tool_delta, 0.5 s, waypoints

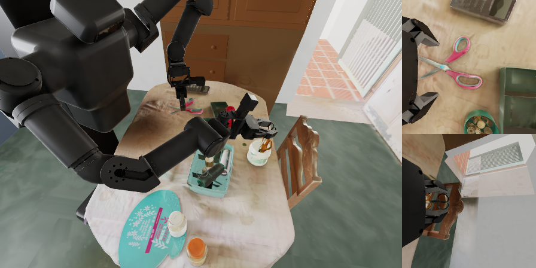R 268 512 516, 94 27 19, 20 0 -98, 45. L -100 667 845, 0 100 0, 19 0 -98, 106. Camera 695, 1 73 69, 100 -1 0

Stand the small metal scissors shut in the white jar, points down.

R442501506500499500455 L500500500500500500501
